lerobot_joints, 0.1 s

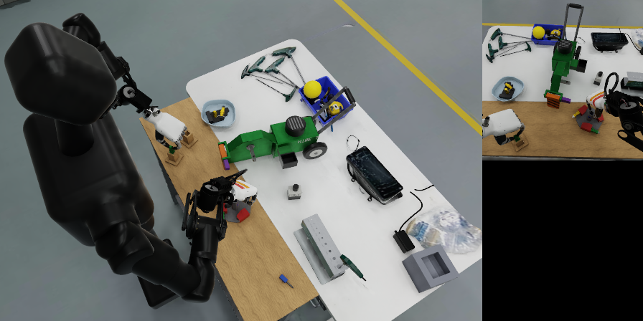R joints 22 -8 38 97 -125 41 -44, 336 -89 67, -21 23 -95, 95 28 -14, 34, tips -41 125 185, -43 179 203, -47 126 145, -65 132 133, -87 137 128. L joints -54 58 27 -109 120 18 13, 228 206 80, -25 -24 -94, 68 -73 0, 11, tips 36 113 196, 39 161 207, 41 119 149, 61 124 139, 84 127 136. Camera 92 -569 1270, 24 44 -86, 87 -49 0
{"right_j1.pos": 22.4, "right_j2.pos": -8.1, "right_j3.pos": 38.3, "right_j4.pos": 97.5, "right_j5.pos": -124.7, "right_j6.pos": 40.6, "right_j7.pos": -44.1, "right_grip.pos": 35, "right_thumb_x.pos": -40.6, "right_thumb_y.pos": 125.1, "right_thumb_z.pos": 185.4, "right_index_x.pos": -43.0, "right_index_y.pos": 178.9, "right_index_z.pos": 202.7, "right_middle_x.pos": -46.5, "right_middle_y.pos": 125.7, "right_middle_z.pos": 144.9, "right_ring_x.pos": -65.0, "right_ring_y.pos": 131.6, "right_ring_z.pos": 132.8, "right_little_x.pos": -87.4, "right_little_y.pos": 136.8, "right_little_z.pos": 128.4, "left_j1.pos": -54.1, "left_j2.pos": 57.6, "left_j3.pos": 26.8, "left_j4.pos": -108.5, "left_j5.pos": 120.2, "left_j6.pos": 17.6, "left_j7.pos": 12.9, "left_grip.pos": 11, "left_thumb_x.pos": 36.4, "left_thumb_y.pos": 113.3, "left_thumb_z.pos": 195.8, "left_index_x.pos": 38.8, "left_index_y.pos": 161.2, "left_index_z.pos": 207.2, "left_middle_x.pos": 41.2, "left_middle_y.pos": 119.0, "left_middle_z.pos": 149.1, "left_ring_x.pos": 61.3, "left_ring_y.pos": 123.9, "left_ring_z.pos": 139.3, "left_little_x.pos": 84.2, "left_little_y.pos": 126.7, "left_little_z.pos": 136.2}

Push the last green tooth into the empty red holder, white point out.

{"right_j1.pos": 22.0, "right_j2.pos": -7.9, "right_j3.pos": 44.0, "right_j4.pos": 101.1, "right_j5.pos": -124.9, "right_j6.pos": 47.0, "right_j7.pos": -43.8, "right_grip.pos": 42, "right_thumb_x.pos": -40.6, "right_thumb_y.pos": 125.6, "right_thumb_z.pos": 185.2, "right_index_x.pos": -43.2, "right_index_y.pos": 178.1, "right_index_z.pos": 202.7, "right_middle_x.pos": -46.5, "right_middle_y.pos": 125.7, "right_middle_z.pos": 145.0, "right_ring_x.pos": -65.0, "right_ring_y.pos": 131.6, "right_ring_z.pos": 132.8, "right_little_x.pos": -87.4, "right_little_y.pos": 136.8, "right_little_z.pos": 128.4, "left_j1.pos": -58.5, "left_j2.pos": 63.4, "left_j3.pos": 26.0, "left_j4.pos": -114.6, "left_j5.pos": 118.7, "left_j6.pos": 14.2, "left_j7.pos": 11.1, "left_grip.pos": 0, "left_thumb_x.pos": 36.4, "left_thumb_y.pos": 113.1, "left_thumb_z.pos": 195.9, "left_index_x.pos": 38.8, "left_index_y.pos": 161.3, "left_index_z.pos": 207.2, "left_middle_x.pos": 41.2, "left_middle_y.pos": 119.0, "left_middle_z.pos": 149.1, "left_ring_x.pos": 61.3, "left_ring_y.pos": 123.9, "left_ring_z.pos": 139.2, "left_little_x.pos": 84.2, "left_little_y.pos": 126.7, "left_little_z.pos": 136.2}
